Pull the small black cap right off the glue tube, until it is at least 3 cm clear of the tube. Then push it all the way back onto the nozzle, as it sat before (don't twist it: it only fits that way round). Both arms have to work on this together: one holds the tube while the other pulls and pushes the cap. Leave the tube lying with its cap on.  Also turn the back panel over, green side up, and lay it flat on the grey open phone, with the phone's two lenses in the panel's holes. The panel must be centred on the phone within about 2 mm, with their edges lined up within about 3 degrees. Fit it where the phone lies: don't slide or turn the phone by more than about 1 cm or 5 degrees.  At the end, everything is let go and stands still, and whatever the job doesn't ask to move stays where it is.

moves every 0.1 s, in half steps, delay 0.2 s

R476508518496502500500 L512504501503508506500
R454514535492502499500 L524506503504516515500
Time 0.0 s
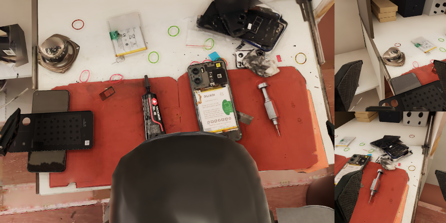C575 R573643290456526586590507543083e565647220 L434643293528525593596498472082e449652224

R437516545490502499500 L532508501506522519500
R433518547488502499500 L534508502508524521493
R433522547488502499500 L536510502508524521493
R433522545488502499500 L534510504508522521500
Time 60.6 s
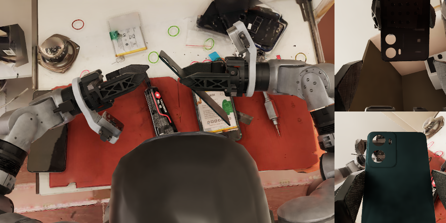C575 R508650306401510507512583555074e570643266 L491646305593482533499586551082e435637250

R510512501506516479500 L431502486
R512516501507518475500 L425502484
R512514501505516476500 L431504486
R512514499505518474500 L458504493
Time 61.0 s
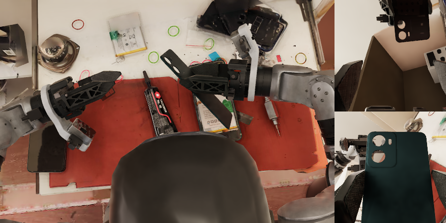C575 R509652307405524518530577556074e572643262 L479645302593481533499586551082e432633247

R516520502505520470500 L480506500
R516522500508524467500 L490506503
R516522500508524465500 L492506503
R516522500508524465500 L494506503
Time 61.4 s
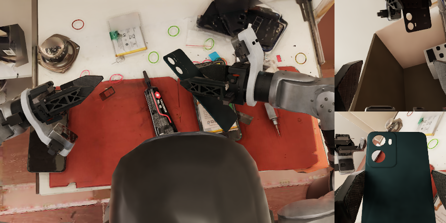C575 R512656308413539531550567555074e573644259 L475645301592481533500586551082e431632246

R516522502508524465500 L494506503
R516524502508526467500e487518487 L492506503
R514526498508524467500e483520488 L492506503
R515528496506524464500 L494506503
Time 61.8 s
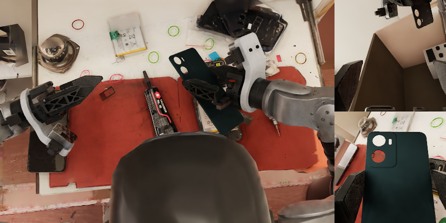C575 R515659310430554547571550549074e573645257 L475645301592481533500586551082e431632246

R520528498506524462500 L494506503
R515530496506524462500 L494506503
R515528496508524465500 L494506503
R514526498508524463500 L494506503
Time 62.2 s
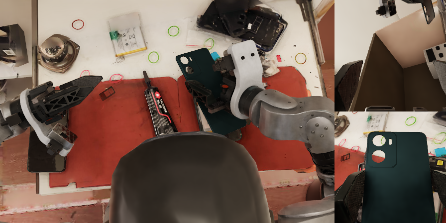C575 R518663310451564559587531539074e570648257 L475645301592481533500586551082e431631246

R518526500508524461500 L494506503
R516528498508524461500 L496504502
R516530498508524461500
R512532497507518471500
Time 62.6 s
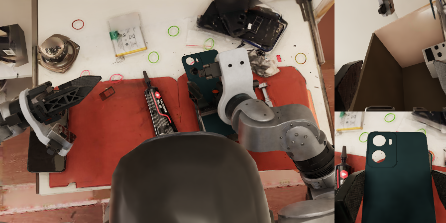C575 R521666311474568568596510526074e566650257 L474646301592482534498586551082e431631246

R510532497504512480500
R510532497501508488500
R505528494499502492500
R501524494
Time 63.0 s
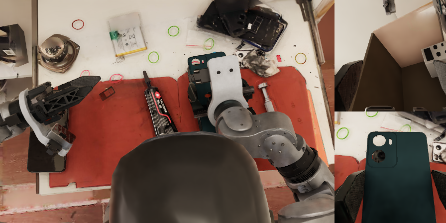C575 R523670312489568573598497517074e562652257 L474646301592482534498586550082e431631246

R501524492
R501524492
R501524492
R501524492
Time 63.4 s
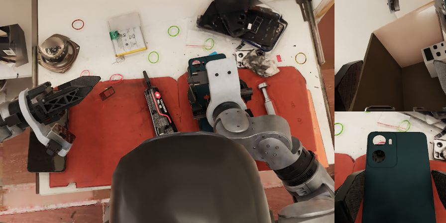C575 R523673312490568573598496517074e562653256 L474646301592482534498586551082e431631246

R501518492
R503514492
R501510492
R501510492
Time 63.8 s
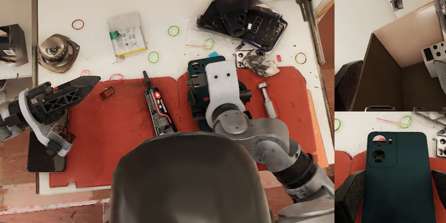C575 R523674312490568573598496517074e562653255 L474646301592482534498586551082e431631246

R501510492
R501510492
R501510492
R501510492
R501510492
R501510492
R501506494
R501506494
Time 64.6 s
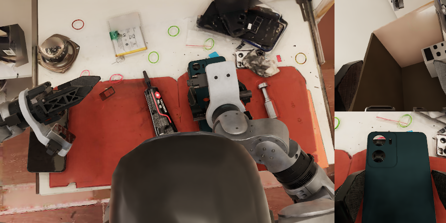C575 R523675311490568573598496517074e563653254 L474646301592482534498586551082e431631246

R501506494
R501506494
R501506494
R501506494
R500502496
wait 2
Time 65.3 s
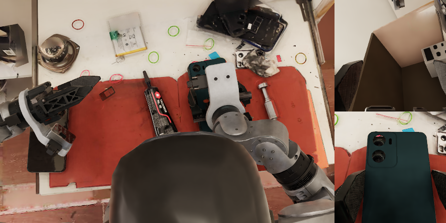C575 R523676311490569572598495518074e563653254 L474646301592482534498586551082e431631246

hold
hold
R496504498
R496506500
R498506500
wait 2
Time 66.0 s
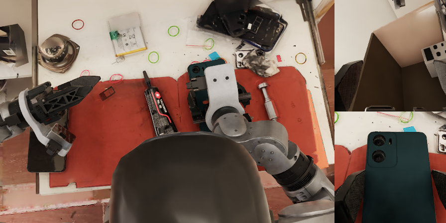C575 R523676311490568572598495518074e563653254 L474646301592482534498586551082e431631246

hold
hold
hold
hold
